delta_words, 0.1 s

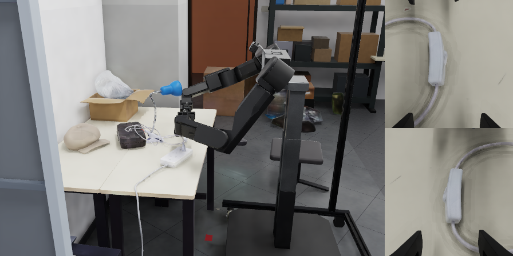R -33 746 2045, 1 64 -77, -100 0 -1, 43. L -34 740 1913, 10 71 69, 99 -2 -12, 49. Camera 802, 0 34 94, 100 0 0

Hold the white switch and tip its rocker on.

R down 1 tipaway 0 open 1 L left 9 down 2 near 2 cw 2 tipleft 1 open 1
